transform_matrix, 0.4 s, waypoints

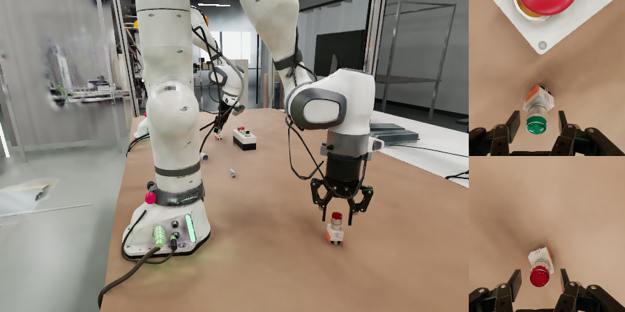R 366 -676 68, 0 -2 -100, 81 -59 1, 57. L 300 333 57, -28 21 -94, -60 -80 0, 56. Camera -50 -1213 454, 26 91 -33, 96 -28 -1
right matrix: 0.586 0.810 -0.005 0.366 0.810 -0.586 -0.018 -0.676 -0.017 0.006 -1.000 0.068; gripper: 0.057
left matrix: 0.752 -0.596 -0.281 0.300 -0.559 -0.803 0.208 0.333 -0.349 0.000 -0.937 0.057; gripper: 0.056

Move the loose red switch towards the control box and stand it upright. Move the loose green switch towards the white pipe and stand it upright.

right matrix: 0.595 0.804 -0.001 0.370 0.804 -0.595 0.001 -0.670 0.000 -0.002 -1.000 0.066; gripper: 0.056
left matrix: 0.755 -0.593 -0.281 0.302 -0.555 -0.805 0.207 0.335 -0.349 0.000 -0.937 0.057
